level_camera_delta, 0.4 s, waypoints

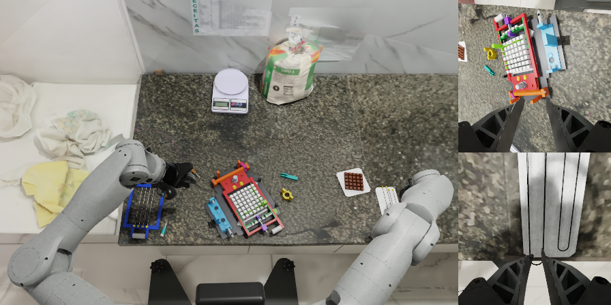R 603 1187 342, 0 99 -15, 100 0 3, 16. L -101 1024 434, 53 83 14, -81 55 -21, 31. Camera 1236, 2 88 47, 100 -2 0

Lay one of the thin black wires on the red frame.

R484448504500488499496 L500500500500500500501
